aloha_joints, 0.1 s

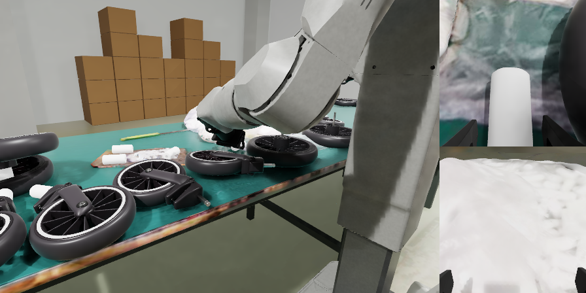R joints 30 -4 -4 127 -4 -25 1, 449 -254 217, 94 0 -33, 0 -100 1, 89. L joints -2 35 -25 -92 -2 12 52, 450 127 14, 18 -72 -67, -97 -25 0, 46. Camera -177 736 294, 73 -61 -31, -64 -77 1
[-0.037, 0.603, -0.445, -1.601, -0.041, 0.205, 0.905, 0.51, 0.532, -0.067, -0.065, 2.209, -0.077, -0.440, 0.017, 0.99]

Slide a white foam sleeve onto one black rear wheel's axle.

[-0.037, 0.602, -0.446, -1.603, -0.046, 0.210, 0.892, 0.16, 0.532, -0.067, -0.065, 2.209, -0.077, -0.440, 0.017, 0.99]
